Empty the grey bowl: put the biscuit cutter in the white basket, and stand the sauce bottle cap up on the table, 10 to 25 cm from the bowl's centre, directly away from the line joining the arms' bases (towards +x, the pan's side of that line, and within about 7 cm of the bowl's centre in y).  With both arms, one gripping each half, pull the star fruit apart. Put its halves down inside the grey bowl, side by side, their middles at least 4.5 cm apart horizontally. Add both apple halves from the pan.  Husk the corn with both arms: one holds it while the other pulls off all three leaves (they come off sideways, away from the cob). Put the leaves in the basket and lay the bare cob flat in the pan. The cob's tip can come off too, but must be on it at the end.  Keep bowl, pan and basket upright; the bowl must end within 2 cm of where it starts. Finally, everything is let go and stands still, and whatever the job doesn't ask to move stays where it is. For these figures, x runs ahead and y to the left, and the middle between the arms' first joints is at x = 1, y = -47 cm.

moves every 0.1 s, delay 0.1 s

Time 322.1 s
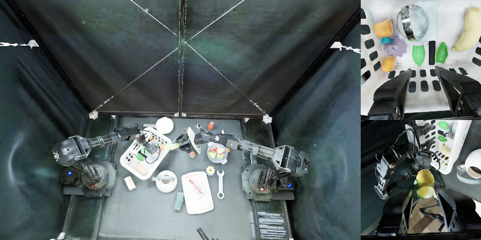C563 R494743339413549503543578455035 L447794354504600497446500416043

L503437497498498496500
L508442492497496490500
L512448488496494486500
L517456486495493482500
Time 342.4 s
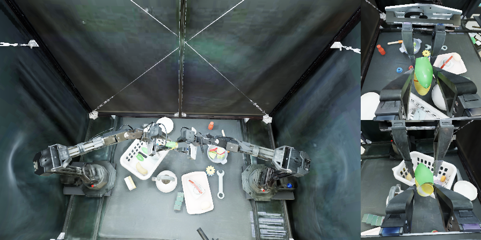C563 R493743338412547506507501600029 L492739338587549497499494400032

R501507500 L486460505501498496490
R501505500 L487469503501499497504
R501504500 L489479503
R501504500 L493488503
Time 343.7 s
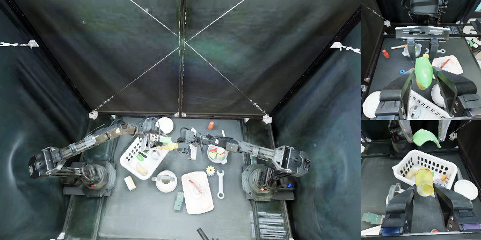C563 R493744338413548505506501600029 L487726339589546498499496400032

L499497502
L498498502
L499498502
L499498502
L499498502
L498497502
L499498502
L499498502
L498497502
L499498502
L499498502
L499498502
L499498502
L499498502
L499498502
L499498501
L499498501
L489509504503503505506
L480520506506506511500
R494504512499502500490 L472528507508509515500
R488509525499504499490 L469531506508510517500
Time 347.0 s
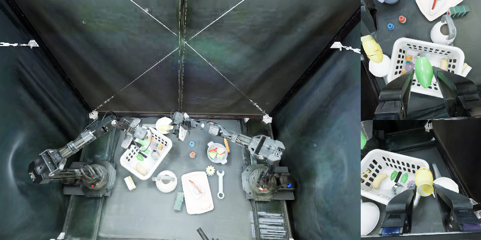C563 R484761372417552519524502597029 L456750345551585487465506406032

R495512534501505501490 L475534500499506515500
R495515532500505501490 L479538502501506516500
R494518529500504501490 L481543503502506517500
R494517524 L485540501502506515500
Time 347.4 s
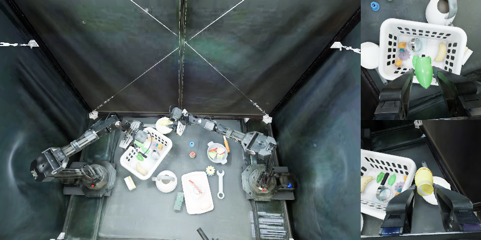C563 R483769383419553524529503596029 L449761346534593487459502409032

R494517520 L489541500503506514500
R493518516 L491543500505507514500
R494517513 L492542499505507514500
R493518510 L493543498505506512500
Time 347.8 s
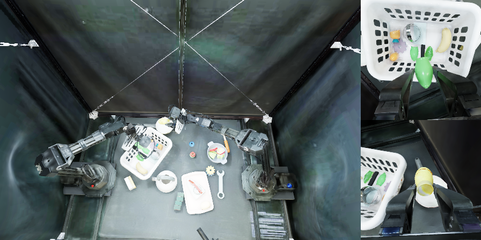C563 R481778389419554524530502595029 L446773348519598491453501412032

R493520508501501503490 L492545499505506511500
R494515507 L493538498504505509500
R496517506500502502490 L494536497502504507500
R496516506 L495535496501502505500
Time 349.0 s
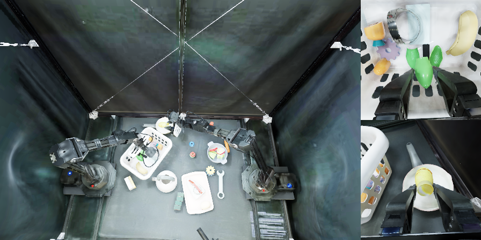C563 R479798393420554526533503594029 L445799349506600498447502415033

R498491502 L494513494
R498491502 L494513494
R498491502 L494512494
R498490502 L494509495
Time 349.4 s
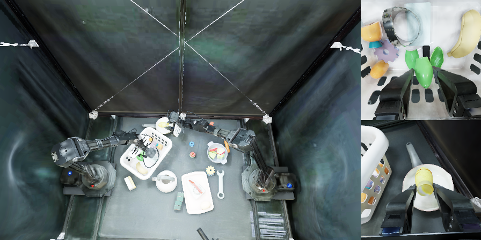C563 R479798393420554526533503594029 L445802349506600498447502415033

R498490502 L495506495
R499492502 L494505495499501502514
R498492500 L494504495499501502510
R499493500 L494504495499501502506
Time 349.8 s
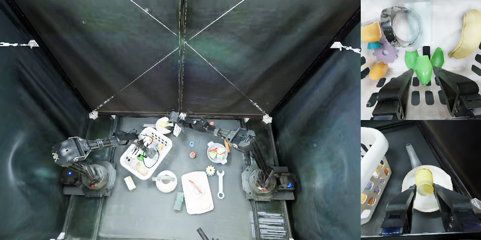C563 R479797393420554527533502594029 L445802349506600498447502415040

R499493500 L494505495
R498493500 L494505495
R498493500 L494505495
R499494500 L495504495
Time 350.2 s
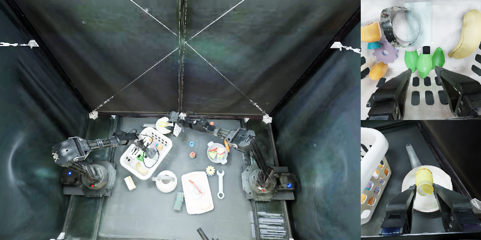C563 R479797393420553527533502594029 L445802349506600498447502415043

R499494499 L494505494
R499494499 L495503496
R499494499 L496503496
R499494499 L497503496
R500494500 L497503496
R499494499 L496503497
R499494499 L496503497
R499494499 L497503496
R499494499 L497502497
R499494499 L496503497
R499494499 L497502497
R499496499 L497502497
R500494500 L497503496
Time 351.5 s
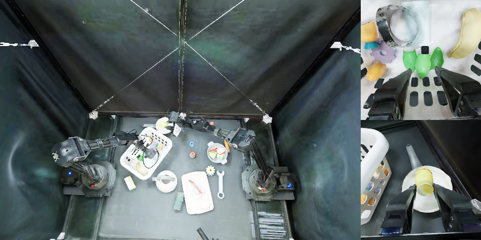C563 R479797393420553527533502595029 L445803349506600498447501415043

R500497500 L497503496
R500498500 L497503496
R500498499 L496503497
R500498500 L497502497
R500498500 L497502497
R500498499 L497502497
R500498500 L498502498
R500498499 L498501498
R500498500 L498502498
R500498499 L498502498
R500498500 L498501498
R499504502501501500490 L499486499
R499511505 L500472500
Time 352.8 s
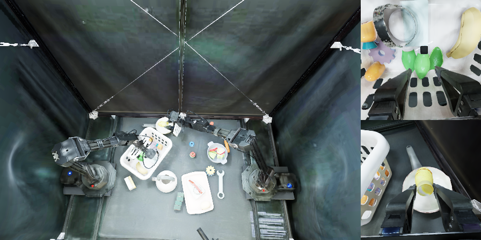C563 R478796393419553527533502594029 L444803348505600497447500415043

R499514505 L501459502
R499520503 L501454502500499498500
R500519503 L500454502
R500518503 L495455502498496496500
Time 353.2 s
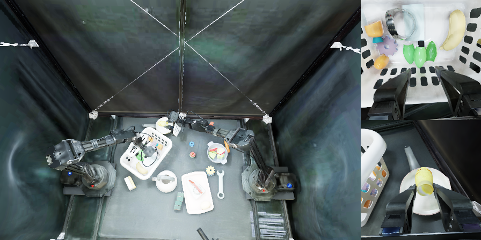C563 R478797395419552528533501594029 L444793348504600496446499416043

R501517502 L491456503497493494500
R501516501 L490459503497492494500
R501513500 L489460502496490491500
R501511500 L488463501495490489500
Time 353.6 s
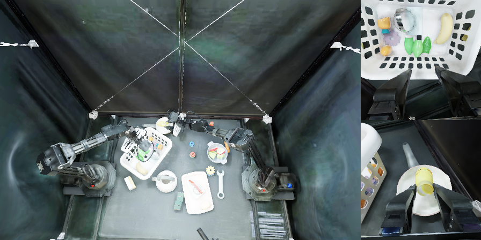C563 R478800395419552528533501594029 L441779348509599494451499413043

R501509500 L490469502495491489500
R501510500 L492474502496492490500
R501510500 L494478500497493491500
R501510500 L495480500498494492500
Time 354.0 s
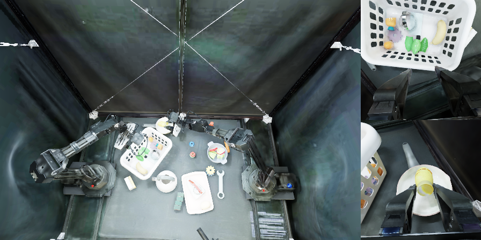C563 R478801395419551528534501594029 L437768349522597489462498408043

R501510500 L496483500498495493500
R501509500 L498487501499496495500
R502511499500500498514 L498489501499497495500
R501507500500500499512 L498489501499498495500
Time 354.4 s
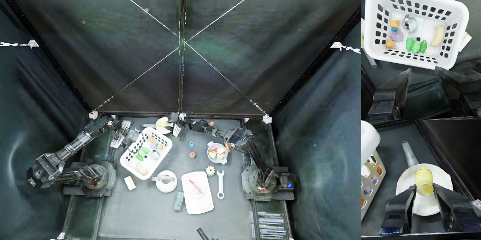C563 R478801395419552528533501594029 L435763348529595489467499406043

R501507499499500499511 L498489501499497495500
R501506499 L498489501499497496500
R501507499 L498490500500498496500
R501507499 L499493501500498497500
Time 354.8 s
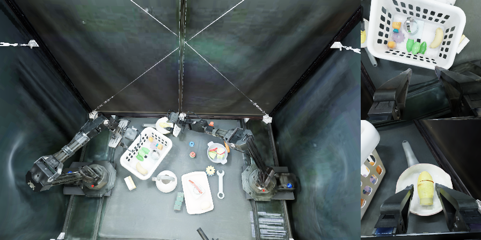C563 R478802395419552528533500594040 L434760348534593489470499405043

R501507499 L501495501
R501506500 L501498501
R501507499 L501498501
R501506499 L501498501
R501506499 L501498501
R501507499 L501498501
R501505500 L500498501
R501505500 L500498501
R501506500 L500498501
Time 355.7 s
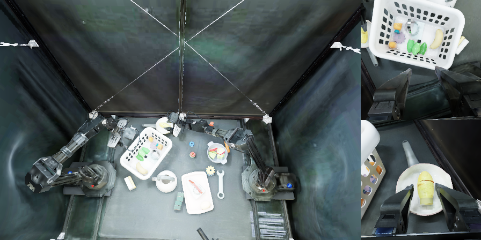C563 R478802395419552528533500594040 L434759348535593489470500404043

R501505500
R501506500 L501498501
R501505500 L501498501
R501504500 L501498500
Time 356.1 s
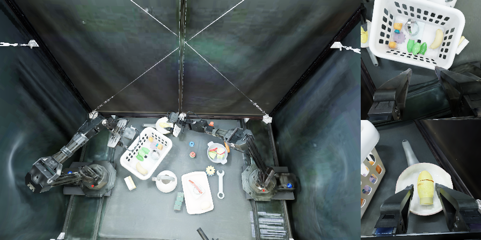C563 R478802395420552528533500594040 L434759348536593489471500404043

R501504500 L501498500
R501504500 L501498501
R500504499 L501498501
R501504500 L501498501
R501504500 L501498500
R501504500
R500504499 L500498501
R501504500 L501498500
R501503500 L500498501
R500503500 L501498501
R501503500 L501498501
R500503500 L500498501
R501502500 L501498501
R504491499 L501498501
R507480496 L501498501
R511463492 L501498501
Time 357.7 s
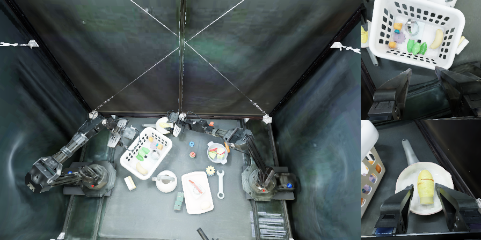C563 R478802395420553528533501594040 L434759348535593489471500404043

R513449489 L501498501
R514444485502499501500
R515444482
R515450482
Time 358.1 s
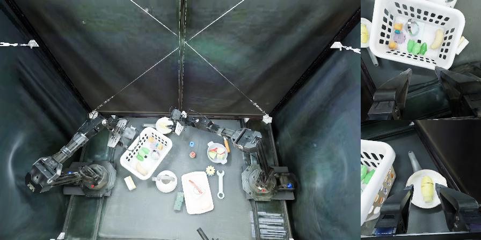C563 R482786392419552528534503594040 L434759348536593489471500404043

R515456482
R513466484
R512473486
R507485490
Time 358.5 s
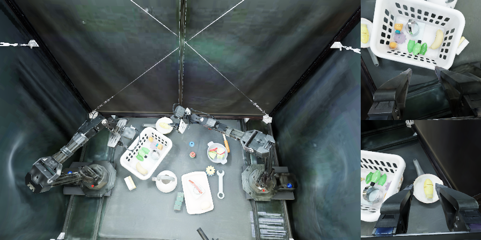C563 R487771388419551528534502594040 L434759348536593489471500404043

R504494493
R501500495
R500500494
R500500495
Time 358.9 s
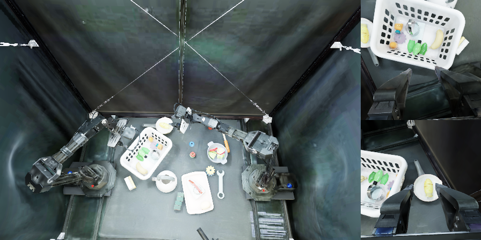C563 R488769387419552528533501594040 L434759348536593489471500404043

R500499496
R500500496
R500499495
R500500495
R500499496
R500500495
R500500495
R500499496
R500499495
R500499495
R500500495
R500500495
R500499495
R500499496
R499500496
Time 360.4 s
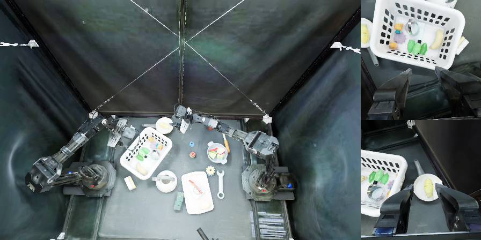C563 R488769387419552528533501594040 L434759348536593489471500404043

R499500496
R499500496
R499500496
R499500496
R500500497
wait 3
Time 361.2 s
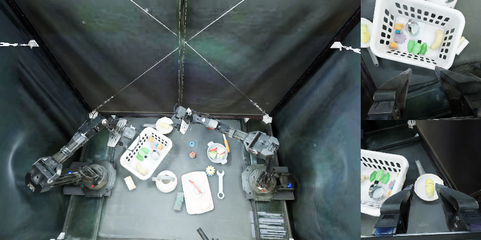C563 R488769386419552528533501594040 L434759348536593489471500404043

hold
hold
hold
hold
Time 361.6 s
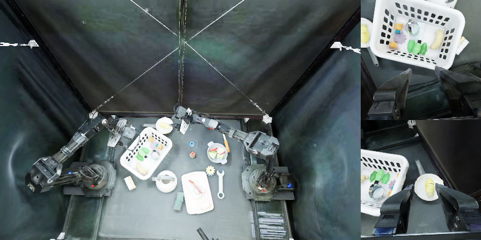C563 R488769386419552528533501594040 L434759348536593489471500404043

hold
hold
hold
hold
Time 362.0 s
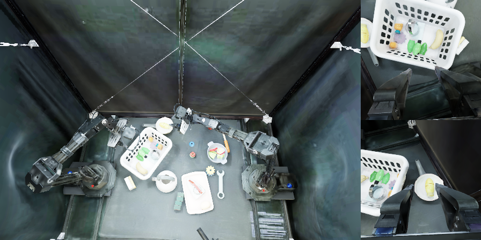C563 R488768386419552528533501594040 L434759348536593489471500404043

hold
hold
hold
hold
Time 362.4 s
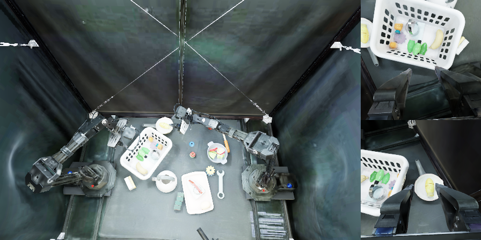C563 R488768386419552528533501594040 L434759348536593489471500404043

done
